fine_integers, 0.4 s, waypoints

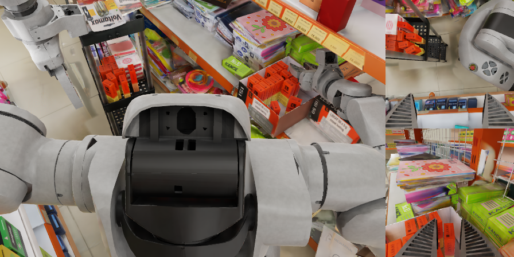R 644 -346 134, 89 14 -43, 15 -99 0, 41. L 357 317 307, 16 1 -99, -86 -50 -14, 119. Camera -203 -15 840, 63 3 -78, 3 -100 -2
64350,-34627,13393,-25790,-1913,-16336,4135,35747,31707,30655,-26367,15288,-2022,11865

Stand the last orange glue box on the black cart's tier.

65975,-34469,11833,-25792,-1869,-16441,2824,35770,31714,30657,-26342,15293,-2039,11869
